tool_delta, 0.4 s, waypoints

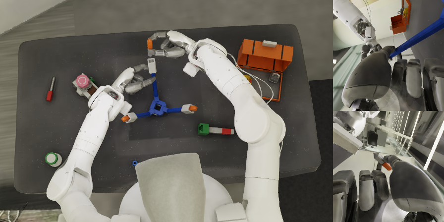R -60 1279 545, -95 16 -28, 18 -45 -87, 13, tips -45 -86 192, -41 -104 191, -23 -77 97, -4 -81 91, 15 -88 82. L -49 1406 490, 98 15 10, -16 47 87, 15, tips -41 85 194, -40 108 193, -21 75 100, -1 76 94, 18 83 84. Camera 1538, 0 97 24, 100 0 0

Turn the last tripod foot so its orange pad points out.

R506497502500505499487i500500500 L500500500500500500485i500500500m500500500r500500500
